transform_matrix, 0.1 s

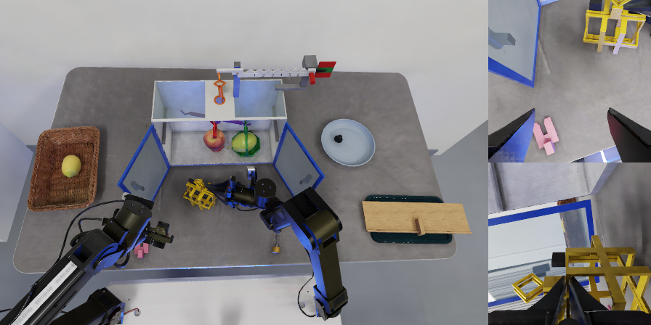R 344 35 85, 29 95 -8, -21 -2 -98, 2. L 211 182 190, 46 -13 -88, -30 -95 -1, 63. Camera 7 -18 1002, 42 -6 -91, -3 -100 5
right matrix: 0.934 -0.208 0.292 0.344 -0.303 -0.024 0.953 0.035 -0.191 -0.978 -0.085 0.085; gripper: 0.002
left matrix: 0.834 -0.300 0.463 0.211 -0.268 -0.954 -0.134 0.182 0.482 -0.012 -0.876 0.190; gripper: 0.063

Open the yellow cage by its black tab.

right matrix: 0.934 -0.138 0.330 0.357 -0.328 0.038 0.944 0.030 -0.143 -0.990 -0.010 0.108; gripper: 0.000
left matrix: 0.823 -0.361 0.439 0.235 -0.322 -0.932 -0.164 0.122 0.469 -0.006 -0.883 0.186; gripper: 0.062
